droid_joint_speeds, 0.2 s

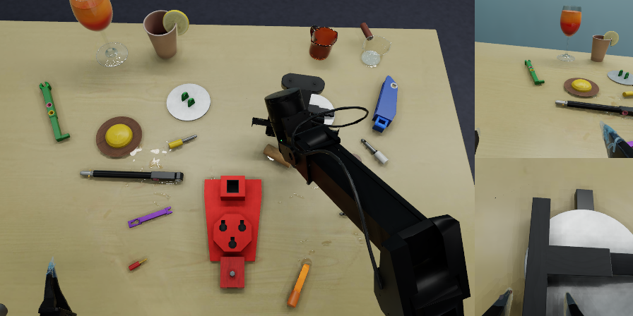R joints 23 138 108 -19 24 24, 586 -138 25, 69 -14 -71, -20 -98 1, 34. L joints 0 3 0 -2 -5 -5, 249 314 140, 99 7 -9, 8 -99 7, 88. Camera 158 -11 746, 42 0 -91, -1 -100 0

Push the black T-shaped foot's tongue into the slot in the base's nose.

[0.00, 0.00, 0.00, 0.01, 0.00, 0.00, 0.61, 0.00, 0.00, 0.00, 0.00, 0.00, 0.00, 0.00]
